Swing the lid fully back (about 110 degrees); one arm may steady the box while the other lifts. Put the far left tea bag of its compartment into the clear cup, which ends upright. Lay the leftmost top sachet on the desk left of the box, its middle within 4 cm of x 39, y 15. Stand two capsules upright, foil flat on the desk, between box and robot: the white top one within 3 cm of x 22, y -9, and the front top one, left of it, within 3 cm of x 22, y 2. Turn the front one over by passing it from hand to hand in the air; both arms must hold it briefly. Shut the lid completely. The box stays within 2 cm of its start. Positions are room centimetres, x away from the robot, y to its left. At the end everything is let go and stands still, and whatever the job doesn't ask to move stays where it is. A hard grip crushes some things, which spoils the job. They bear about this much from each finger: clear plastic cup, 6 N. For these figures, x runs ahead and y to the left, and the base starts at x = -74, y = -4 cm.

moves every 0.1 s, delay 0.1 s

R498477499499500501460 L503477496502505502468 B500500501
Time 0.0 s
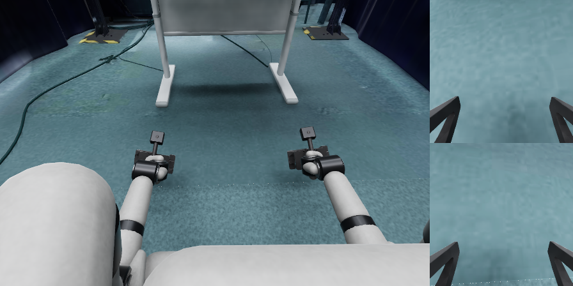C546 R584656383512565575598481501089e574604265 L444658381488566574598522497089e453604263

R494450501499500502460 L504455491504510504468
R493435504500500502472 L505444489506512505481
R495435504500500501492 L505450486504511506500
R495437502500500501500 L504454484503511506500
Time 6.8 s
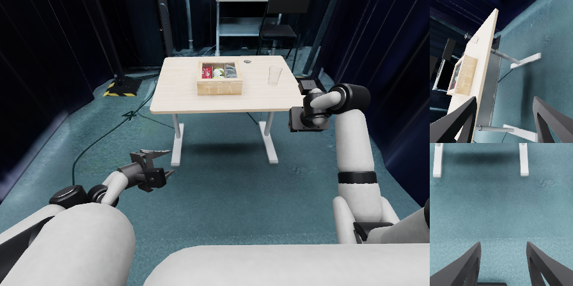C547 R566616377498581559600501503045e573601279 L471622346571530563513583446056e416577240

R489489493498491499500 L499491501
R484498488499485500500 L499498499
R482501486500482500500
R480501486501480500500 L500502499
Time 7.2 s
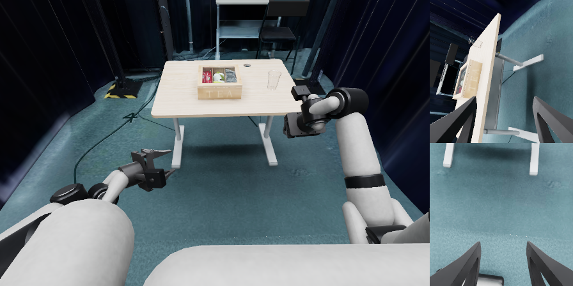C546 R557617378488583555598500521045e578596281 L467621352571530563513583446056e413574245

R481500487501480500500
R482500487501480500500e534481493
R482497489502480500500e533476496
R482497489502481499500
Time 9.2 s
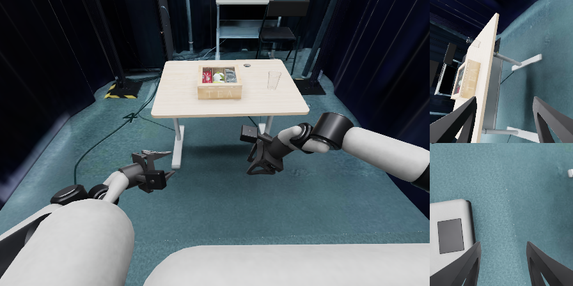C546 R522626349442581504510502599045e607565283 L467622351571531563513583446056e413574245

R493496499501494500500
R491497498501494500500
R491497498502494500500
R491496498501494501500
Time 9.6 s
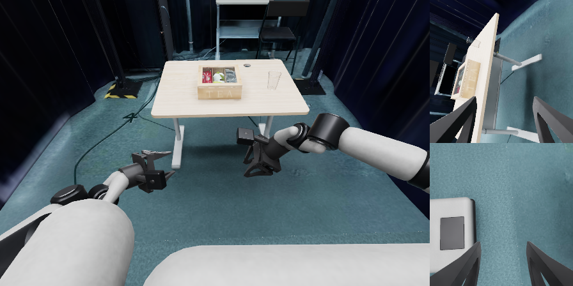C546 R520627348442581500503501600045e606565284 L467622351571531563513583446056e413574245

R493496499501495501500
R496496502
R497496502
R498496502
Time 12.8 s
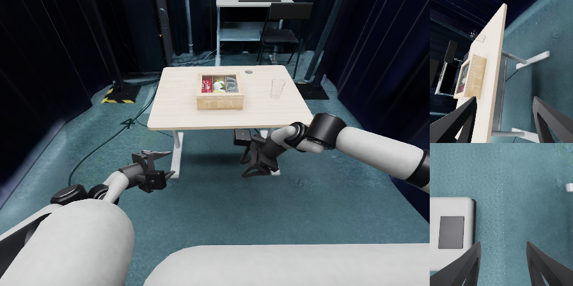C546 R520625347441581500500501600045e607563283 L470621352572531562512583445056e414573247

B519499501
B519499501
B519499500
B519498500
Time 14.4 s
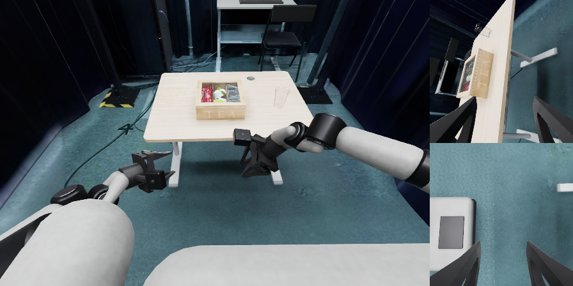C546 R516626344441581499499501600045e603564280 L465622348572531562512583445056e410574243

B519498500
B519499501
B519499501
B519499500
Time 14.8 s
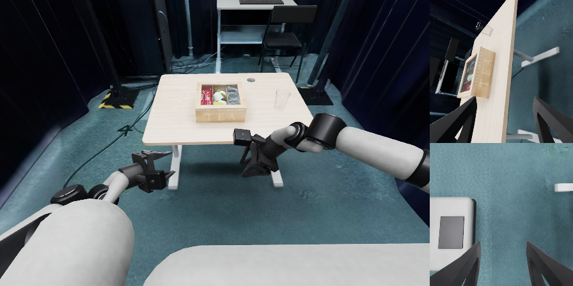C546 R516626346441581499499501600045e603564282 L465621350572531562512583446056e410574244

B519499500
B519499500
B519499501
B519499501
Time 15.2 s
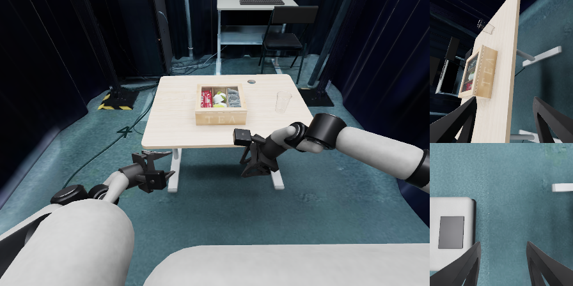C546 R519625347441581499500501600045e605563282 L468620351572531562512583445056e413573246

B519499500
B519499500
B519499501
B519498501
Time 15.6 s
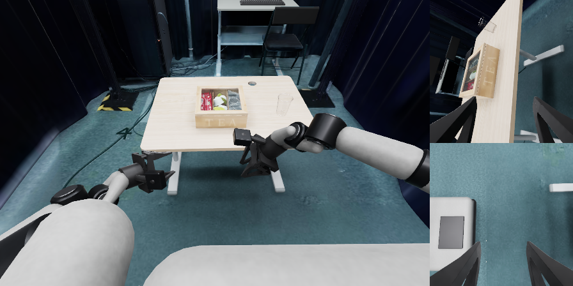C546 R520626346441581499499501600045e607564282 L470622350572531562512583445056e415574245

B519498500
B519498500
B519499500
B519499500
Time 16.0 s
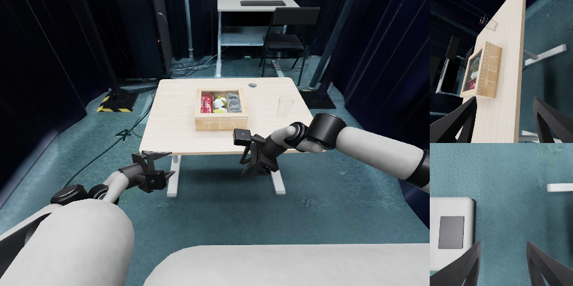C546 R519627348441581498498501600045e607566286 L468623351571531564513583446056e415576245

B519499501
B519499501
B519499500
B519499500
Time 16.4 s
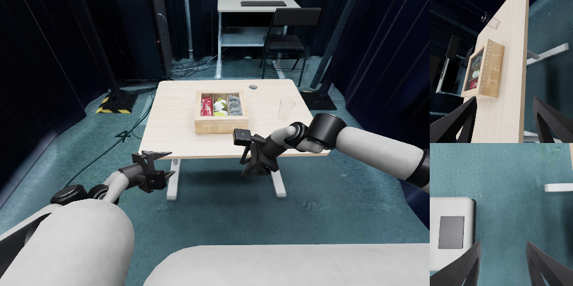C546 R519625346441581499499501600045e605563282 L468621350572531562512583445056e413573245

B519499501
B519499500
B519499500
B519499501
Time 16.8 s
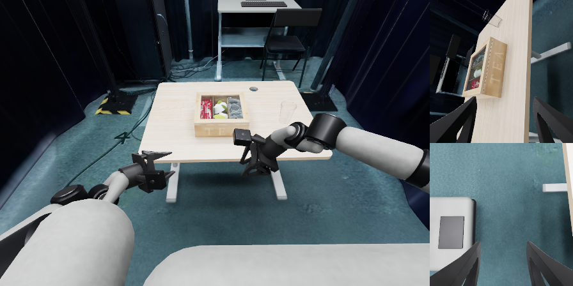C546 R523626342441581498498501600045e611564280 L473622346571531563513583446056e419574240

B519499501
B519498500
B519498500
B519498501
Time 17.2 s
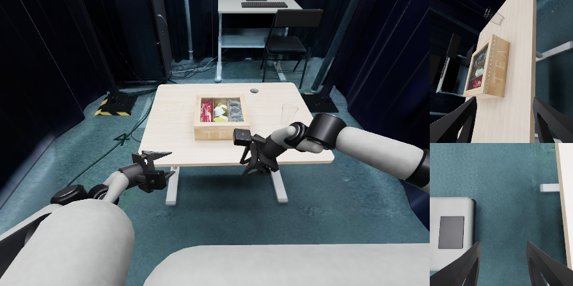C547 R519626344441581499500501600045e605565281 L468622349572531562512583445056e413575244

B519499501
B519499500
B518499500
B518499500
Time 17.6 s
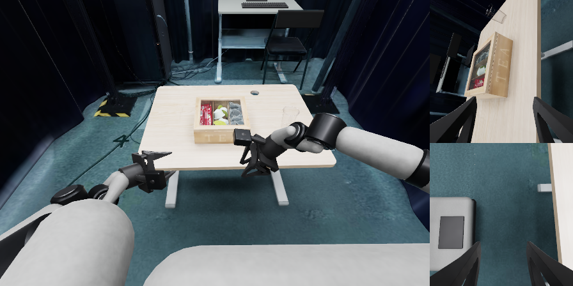C545 R517630346441581499499501600045e604569282 L466626350572531562512583445056e411579245

B519499501
B519499501
B519499500
B519499500
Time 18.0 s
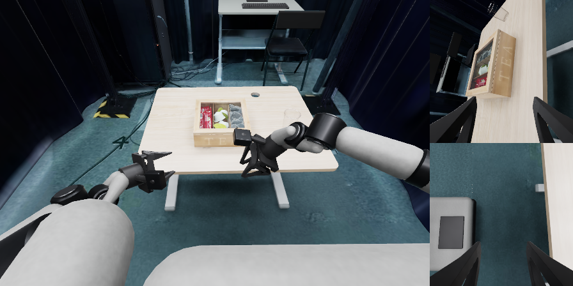C546 R519627347441581499500501600045e606565283 L469622352572531562512583445056e413575247

B519499500
B519499500
B519499501
B519499501
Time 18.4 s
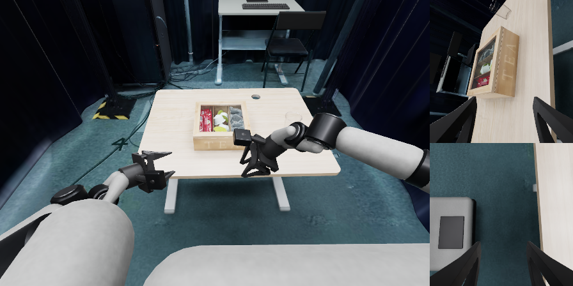C545 R517621347441581499500501600045e603560283 L466617351572531562512583445056e411570246

B519499500
B519498500
B519498501
B519498501
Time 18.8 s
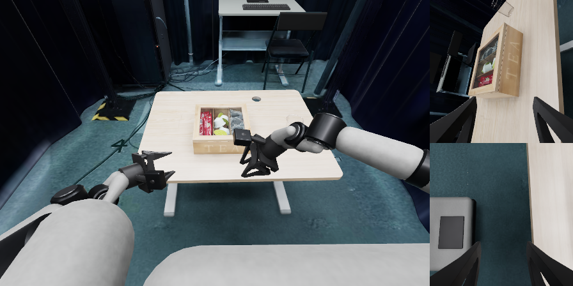C545 R522627346441581499499501600045e608565283 L471623350572531563512583446056e416575245

B519499500
B519499500
B519499500
B519499501
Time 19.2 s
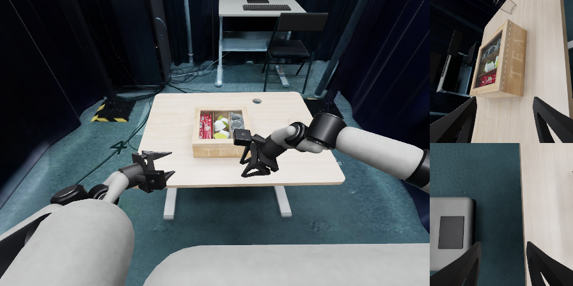C546 R520627344441581499499501600045e607565281 L469622348572531563512583446056e415575243

B519499501
B519499500
B519499500
B519499500
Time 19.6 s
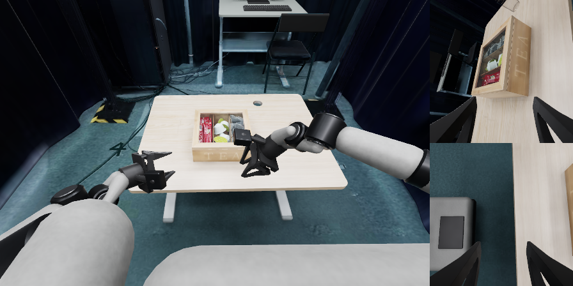C547 R520628345441581499499501600045e607566281 L470623349572531563512583446056e415576243

B519499500
B519499501
B519499501
B519499501
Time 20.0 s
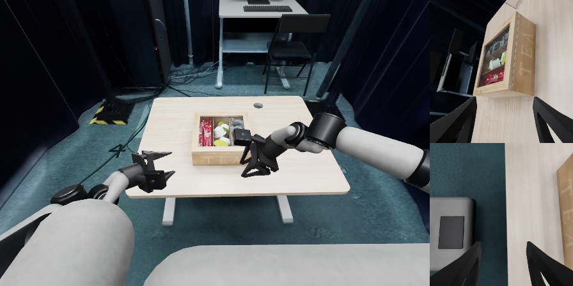C547 R520628344441581499498501600045e608567281 L470624347571531563512583446056e416577242

B519499500
B519499500
B519499500
B519499500
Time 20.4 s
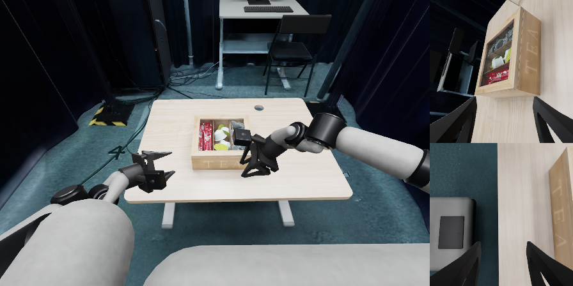C545 R524624349441581500500501600045e610563284 L473620353572531562512583445056e417573248

B519499500
B519499501
B519499501
B519499500
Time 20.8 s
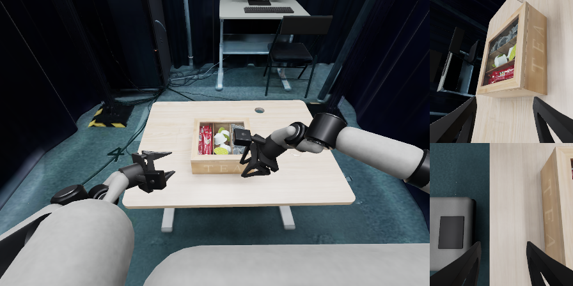C545 R521625346441581498497501600045e609564284 L470621349571531564513583446056e417573243

B519499500
B519499500
B519498501
B519498501
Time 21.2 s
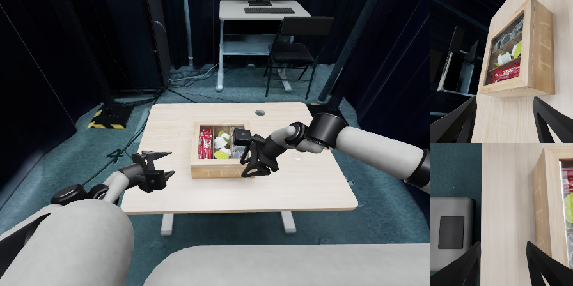C546 R519625345441581499499501600045e606563282 L468620349572531562512583446056e413573244

B519498500
B519499500
B519499501
B519499501
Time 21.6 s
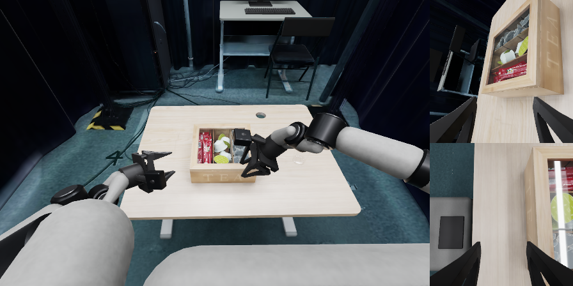C545 R519625347441581499500501600045e606563283 L469620352572531562512583445056e413573247

B519499500
B519499500
B519499500
B519499500
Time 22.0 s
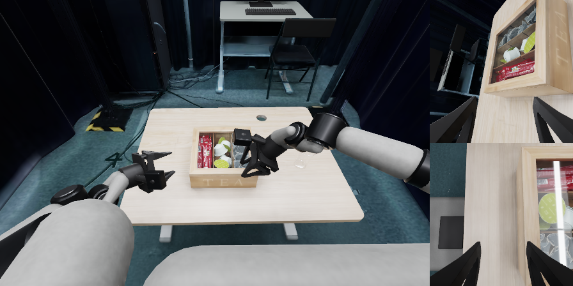C546 R517626350441581499498501600045e604565287 L466622354571531563512583446056e412575248

B519499501
B519499501
B519499500
B519499500
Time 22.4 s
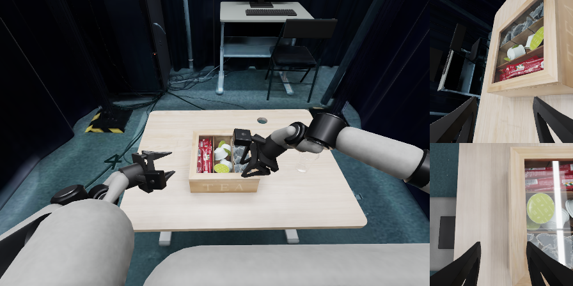C546 R521626344441581499499501600045e608565280 L471622348572531562512583446056e416575242

B519499500
B514499501
B509499500
hold
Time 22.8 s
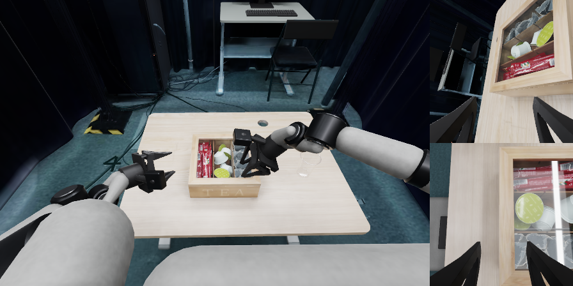C546 R519625341441581499500501600045e606564277 L469621346572531562512583445056e413574240

hold
hold
hold
R500510501 L505507501
R500521501 L511515502
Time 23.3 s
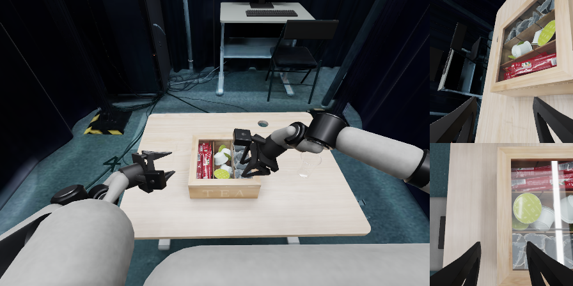C546 R519626341441581500499500600045e605565277 L469622345572531562512583446056e415575240

R500528500 L515519502500500499500
R499531498 L515518504
R499524500 L513515505
R499518500 L513514504
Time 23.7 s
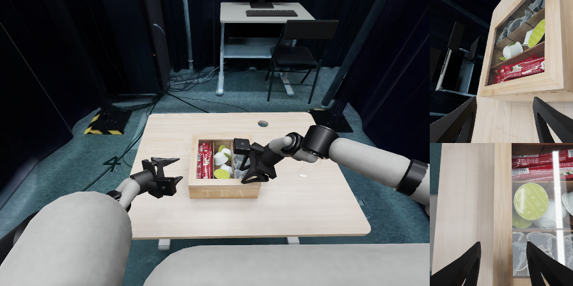C546 R520637341442581499499501600045e603569276 L474631346572530563513583446056e419582240

R498515500 L508507503
R499516500 L503500501
R499510499500501500495 L501497501
R499504499500501500495
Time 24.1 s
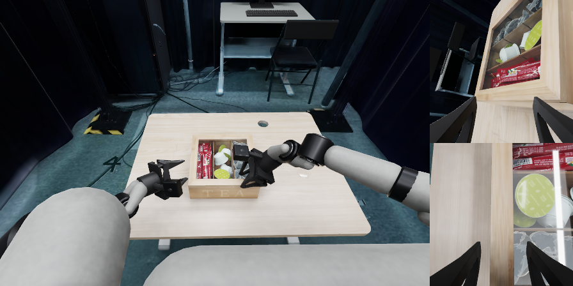C546 R520642341441581499499501600044e602571276 L476633347572529563514583446056e422585241

R499500501500500500492
R499500501500500500492
R500500501500500500492
R500500500500500499492
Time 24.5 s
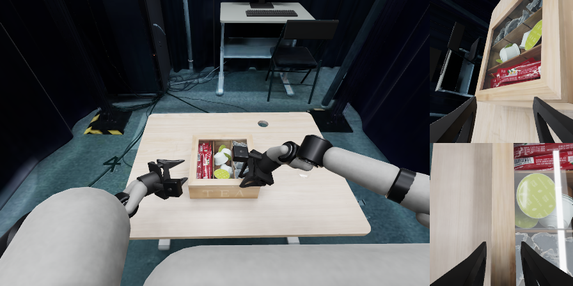C546 R519642341441581499499501600031e601572276 L476632347572529563513583446056e422585241

R500500500500500499492
R500500500500500500492
R501500500500500500492
R501500500500501500492
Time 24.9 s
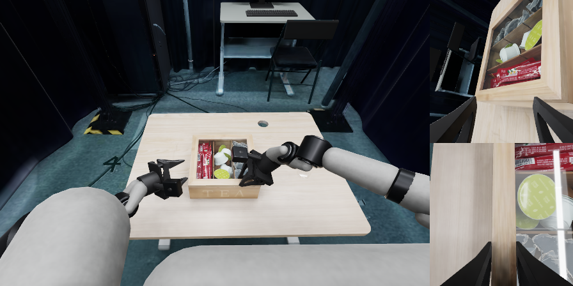C546 R519642341441581499499501600024e601572276 L476632347572529563513583446056e422585241

R501499500500501500495
R501499501500500500495
R500490502497500500506
R501483502493500500500
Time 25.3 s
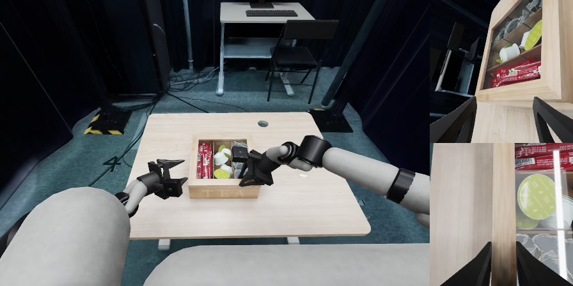C546 R519642341441581498499501600024e601571277 L476632347572529563513583446056e422585241

R501485501494500500500
R500486502495500500500
R500485503494500500500
R500484503494500500500
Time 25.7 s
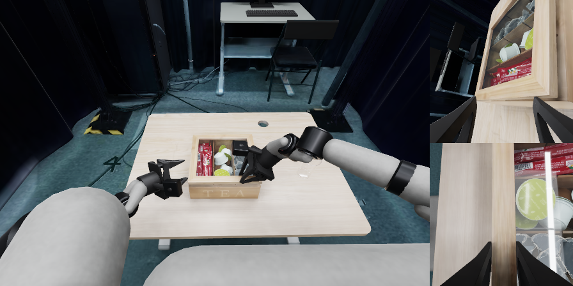C546 R519637341442581491499510599024e601569278 L476632347572530563513583446056e422585241

R500488502496500500500
R500489503497500500500
R499489503496500500500
R500488503496500500500
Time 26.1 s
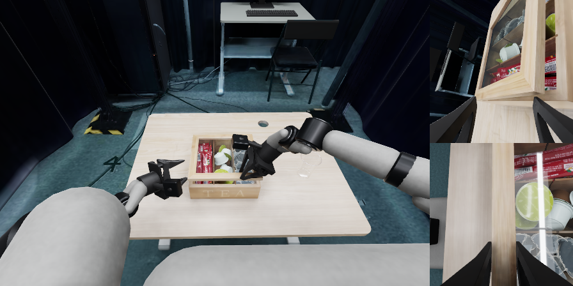C546 R519634342442580487500515599024e600568280 L476632347572530563513583446056e422585241

R500488503497500501500
R500488503497500501500
R499490503
R499493502
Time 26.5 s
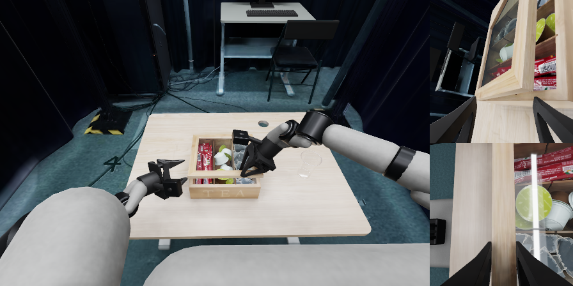C546 R519632342442580484500519598024e600567282 L476632347572530563513583446056e422585241

R499494502
R499494502
R499494502
R499494502
R499495502
R499496501
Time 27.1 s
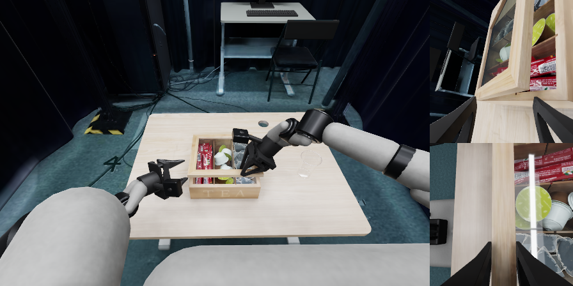C546 R519631343442580484500520598024e600567282 L476633347572530563513583446056e422586242

R499497501
R500497501
R500498501
R500498501
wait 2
L504501504
L509503508
L511504511
L511503512
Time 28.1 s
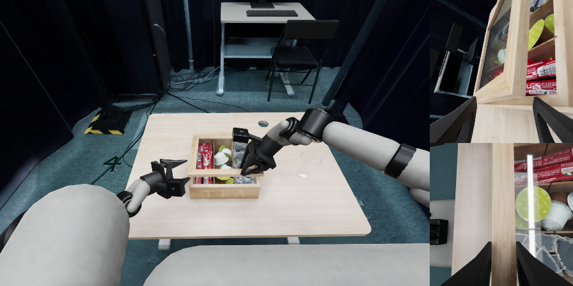C546 R519631343441579484500520598024e600566282 L480634349573530562512583446056e424587243

L510502512
L509502512
R500499500500500500523 L505501508
R500500500500500500523 L500500504
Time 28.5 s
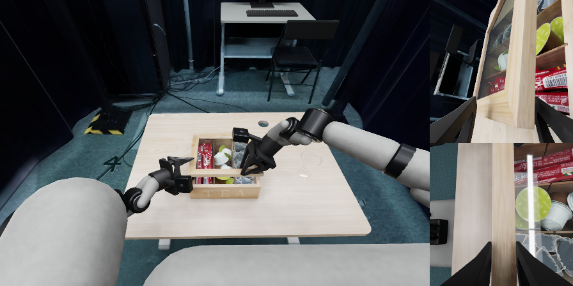C546 R520630343441579484500519598032e600566282 L484635352573529562512583446056e427590246

R500501498499500500514 L499500502
R499503495 L498499502
R498502496 L498499502
R498502497 L498499502
R499501498 L498499502
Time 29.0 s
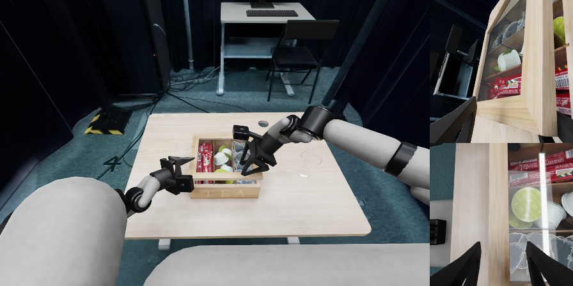C546 R519630344441580485500519598045e600566282 L484635352573530561512583446056e427590246

R508491501 L498499502
R517481503 L499498502
R529483507502502498500 L499498502
R536487513505504496500 L500498501
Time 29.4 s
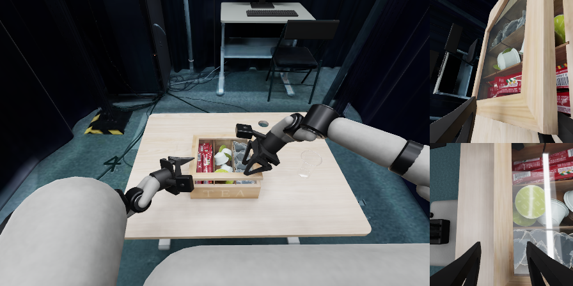C546 R525626345442580485501519598045e602563281 L483636352573530562512583446056e427590246

R535493510504504496500 L500498501
R534494510505504497500 L500495501
R535495511507504497500 L500493502500499499500
R536496511506505496500 L500493502
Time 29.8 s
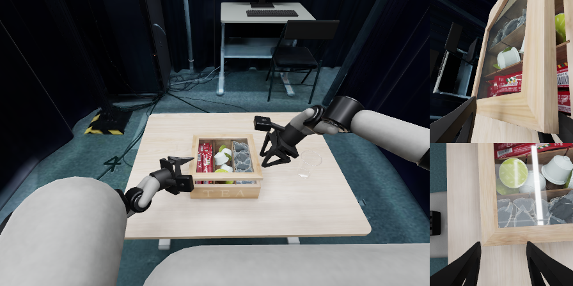C546 R538623349445583494507511599045e608558277 L483636353572530563513583445056e427590246

R537499509505505496500 L502488503498499497500
R536497511506505497500 L502484504496499497500
R532497510505505497500 L502483505497499497500
R527498507504504497500 L501476510496499496500
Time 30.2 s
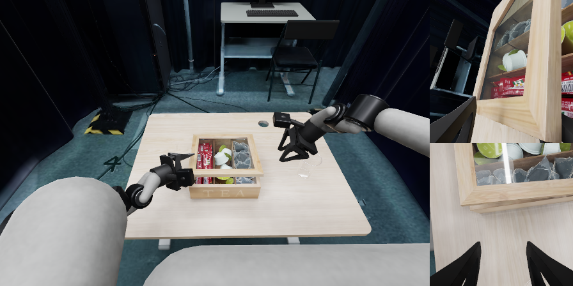C546 R552623353449586503515505599045e612554273 L484631354572530563517580442056e426589247

R524498507504503498500 L500470516494498494500
R516498505503502498500 L500463522494497494500
R507498502 L499464524494496494500
R502499501 L500473518495497495500
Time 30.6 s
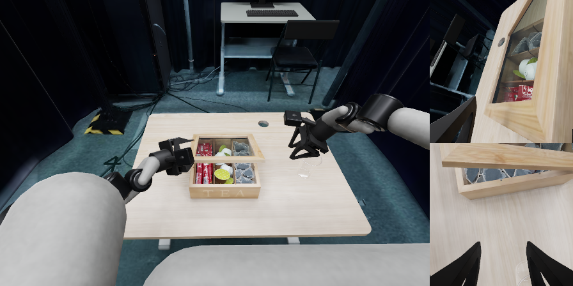C546 R558623355451587507516501599045e614552271 L484620362572530563527571435056e425587250

R503499501 L501476520494496493500
R503499501 L502476524491494491500
R503499501 L503473529490493490504
L505474529490494490500
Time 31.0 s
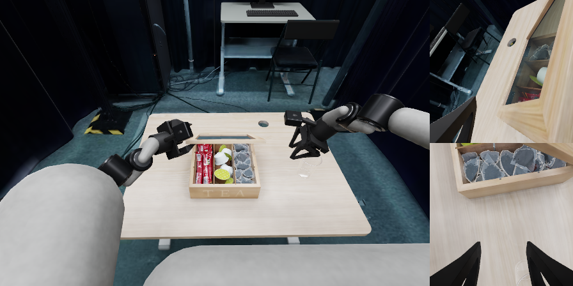C546 R558623355452587508517501599045e614552271 L483612372569531565539559430058e426586255

L505479529491494489500
L506482528491494489500
L508489526490494488500
L510489525491494487500
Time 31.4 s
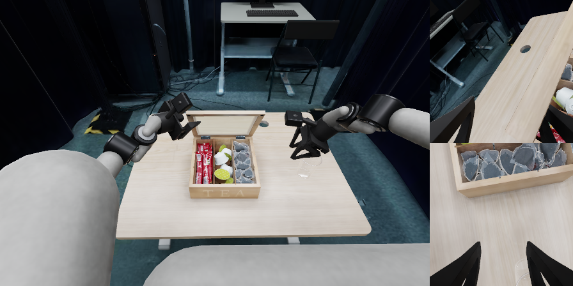C546 R558623355452587508517500599045e614552271 L484605384567530568555543428059e431587264

L510492525491494487500
L511493525491495487500
L510495525491495488505
L510496526492495488505
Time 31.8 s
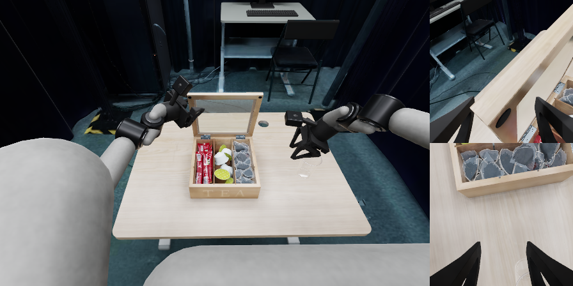C546 R558623355452587508517500599045e614552271 L486603395565528571567523430061e438588272

L509498525492496488505
L507499524492496488500
L506500522493497489500
L503499523494496489500
